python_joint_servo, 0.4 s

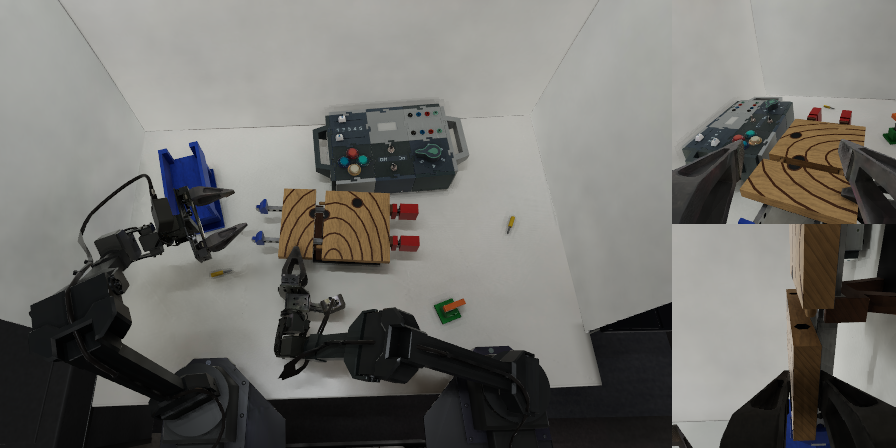R joints 77 53 6 83 -87 58, 296 116 113, 100 -8 0, 0 1 -100, 16. L joints 24 10 43 94 -93 -30, 338 221 265, 34 -94 0, -93 -34 -13, 67. Camera -20 32 1017, 39 -1 -92, -4 -100 -1
right.servo_j([1.344, 0.925, 0.098, 1.455, -1.512, 1.017])
right.gripper.move(0.016)
left.servo_j([0.422, 0.174, 0.745, 1.648, -1.620, -0.525])
left.gripper.move(0.067)

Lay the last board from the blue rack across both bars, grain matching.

right.servo_j([1.341, 0.938, 0.094, 1.453, -1.511, 1.019])
right.gripper.move(0.000)
